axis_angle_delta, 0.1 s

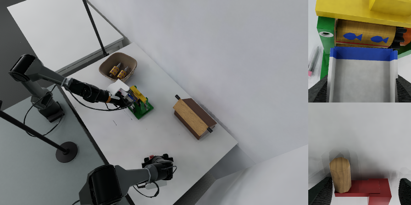R 297 -287 18, 8 38 -92, -90 42 10, 70. L 346 28 116, 59 -9 -80, 12 -97 20, 60. Camera 187 -437 902, 30 41 -86, 80 -60 -1

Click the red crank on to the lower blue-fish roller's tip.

right position: 0.2 -0.1 -0.1; rotation: -0.65 -0.70 0.31 1.0; gripper: 7.0
left position: -0.1 0.7 -0.7; rotation: 0.91 0.28 0.31 0.5; gripper: 4.7
